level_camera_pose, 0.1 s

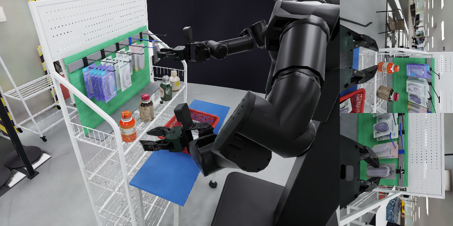R -64 383 1203, -91 11 39, 39 -1 92, 37. L -96 531 659, -87 29 40, 42 0 91, 54. Camera 618, 0 54 84, 100 0 0
R484596551409511539539499592037 L476633415413529540542500591054

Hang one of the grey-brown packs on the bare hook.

R481596552409511539540499592023 L476633415413529540542500591055
